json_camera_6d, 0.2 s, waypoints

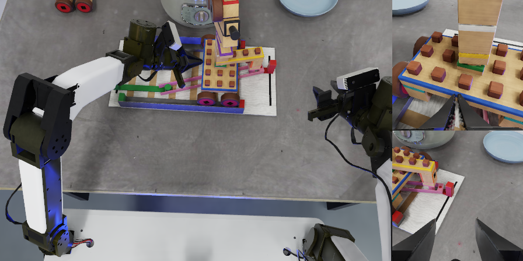R 281 -93 679, -25 -52 82, 95 -30 10, 39. L 6 -186 839, 84 -6 54, 28 90 -34, 0. Camera 795, -1 -35 -94
{"right": {"position": [0.281, -0.093, 0.679], "rotation": [-0.192, -0.799, -0.570, 0.949, -0.299, 0.101], "gripper": 0.039}, "left": {"position": [0.006, -0.186, 0.839], "rotation": [0.466, -0.438, -0.769, 0.282, 0.897, -0.340], "gripper": 0.000}}

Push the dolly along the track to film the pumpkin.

{"right": {"position": [0.281, -0.093, 0.679], "rotation": [-0.192, -0.798, -0.571, 0.949, -0.300, 0.101], "gripper": 0.040}, "left": {"position": [0.010, -0.184, 0.840], "rotation": [0.461, -0.442, -0.770, 0.284, 0.895, -0.344], "gripper": 0.000}}
